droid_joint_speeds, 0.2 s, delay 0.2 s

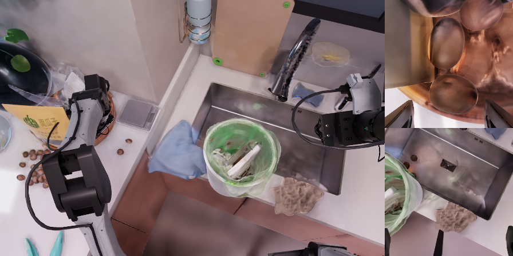R joints -12 78 98 -83 -5 -12, 283 -295 315, 45 -1 -89, 2 -100 2, 98. L joints 6 131 107 -56 -25 -44, 472 371 67, 12 44 -89, 80 -57 -18, 60. Camera 54 56 842, 45 -3 -89, -10 -99 -2

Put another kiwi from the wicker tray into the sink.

[0.00, 0.00, 0.00, 0.00, 0.00, 0.00, 0.00, 0.02, 0.06, -0.01, 0.07, -0.02, 0.01, 0.38]
